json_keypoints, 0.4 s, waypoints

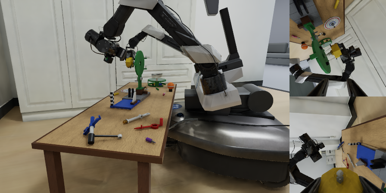R 428 -73 518, -15 96 -23, 0 -24 -97, 56. L 412 103 582, -3 -99 -15, 90 -9 42, 30. Camera 76 1048 600, 21 -95 -25, -98 -21 0
{"right": {"points": [446.5, -188.5, 545.7, 428.4, -64.3, 554.7, 428.5, -82.2, 480.8]}, "left": {"points": [415.4, 221.9, 599.8, 434.6, 101.1, 592.1, 389.6, 105.6, 571.2]}}

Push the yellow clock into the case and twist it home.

{"right": {"points": [441.3, -195.2, 539.2, 422.9, -75.7, 529.5, 422.1, -83.8, 495.1]}, "left": {"points": [415.4, 222.0, 599.7, 434.6, 101.2, 591.8, 389.5, 105.7, 570.9]}}
